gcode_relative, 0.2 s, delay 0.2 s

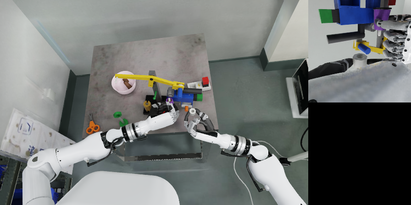R 463 -123 173, 88 47 4, -47 88 3, 21, tips -38 129 188, -45 169 207, -50 121 152, -70 125 143, -91 130 136. L 517 -32 119, 91 -30 -28, -29 -95 7, 32, tips 21 95 202, 22 163 214, 33 118 159, 55 122 155, 77 127 151. Camera 123 -129 908, 44 18 -88, 9 -98 -15

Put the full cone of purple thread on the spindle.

T1 G91 G1 X0.0 Y0.0 Z0.0 A0.0 B0.0 C0.0 S0.0
T2 G91 G1 X-0.3 Y0.1 Z-1.8 A0.3 B0.1 C0.0 S46.9
